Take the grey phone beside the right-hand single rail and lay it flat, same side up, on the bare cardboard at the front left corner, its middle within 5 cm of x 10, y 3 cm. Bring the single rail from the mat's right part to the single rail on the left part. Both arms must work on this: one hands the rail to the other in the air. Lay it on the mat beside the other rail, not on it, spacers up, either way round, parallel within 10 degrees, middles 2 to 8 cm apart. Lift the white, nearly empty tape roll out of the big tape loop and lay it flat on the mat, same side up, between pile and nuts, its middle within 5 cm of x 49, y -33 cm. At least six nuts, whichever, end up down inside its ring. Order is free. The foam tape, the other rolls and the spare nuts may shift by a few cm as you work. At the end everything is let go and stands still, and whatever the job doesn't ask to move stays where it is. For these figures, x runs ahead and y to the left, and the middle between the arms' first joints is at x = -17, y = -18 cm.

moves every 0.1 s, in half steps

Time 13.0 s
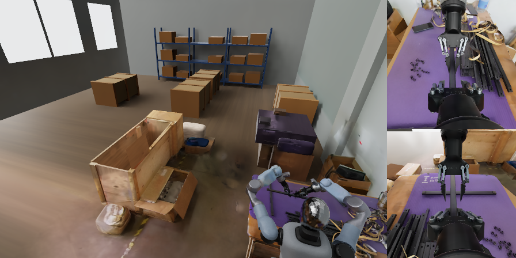C528 R734853578432570522532500595021e782773475 L729853579553582481468499405053e617790538

L493502508e495488498
L491500509
L493498508
L493500508
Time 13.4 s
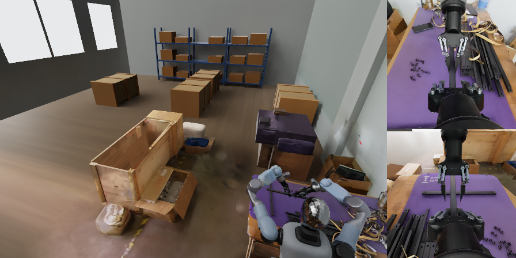C528 R734853578432570522532500595021e782773475 L729853580553582481468499405053e617789538

L493500508
L496500505
hold
hold
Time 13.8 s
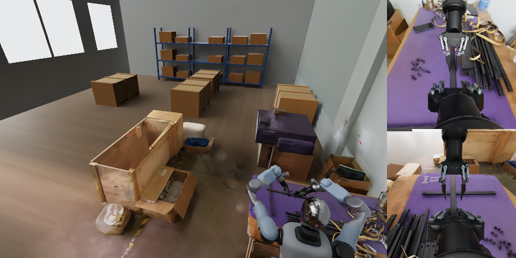C528 R734853578432570522532500595021e782773475 L728853580554582481468500405053e616789538

hold
hold
L500500500500500500460
L500500500500500500460
L500500500500500500460
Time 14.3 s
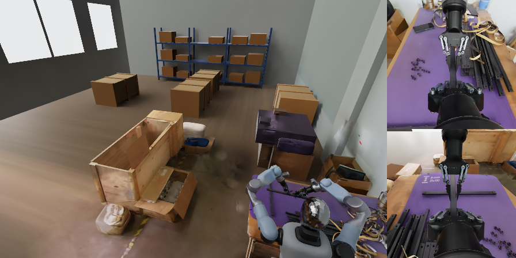C528 R734853578433570522532500595021e783773475 L728853580554582481468500405022e616789538

L500500500500500500476
L500500500500500500480
L500500500500500500480
L500500500500500500480
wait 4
R499500498500500500531
R499500498500500500531
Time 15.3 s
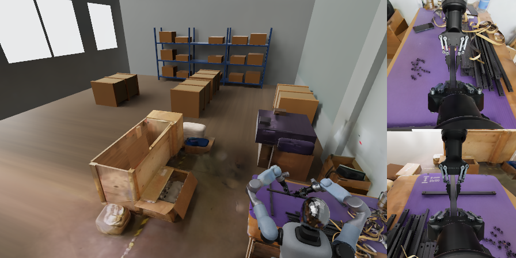C528 R734852578433570523532500595033e783773475 L728853580554582481468499405021e616789538

R500500500499500498527
R499504498497500499509
hold
R503502501
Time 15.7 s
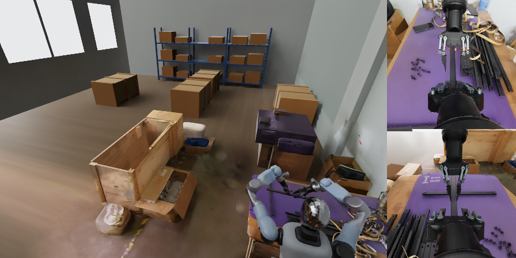C528 R734852578433571522531501595050e782772475 L728853580554582481468499405021e616789538

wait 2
R516476496
R531452490
R543434491
R544434490 L489502506500490500490
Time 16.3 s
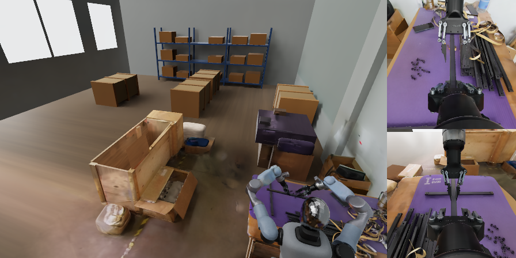C528 R740843576432571521531501595050e783769472 L728853581554582482469500405021e615789538

R542436489 L479506511500478500490
R543436491 L472508511499474498490e448488491
R527460495 L470508507499470498490e443486487
R512484501 L460512514501464502490
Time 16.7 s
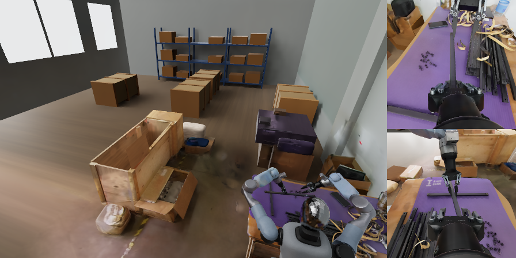C528 R746834575433570522532501595050e784767470 L722855585557582495491500400021e605787536

L457514514501464502490
L464512508500464500490
L464512508500464500490e466436475
L454512516502464504490
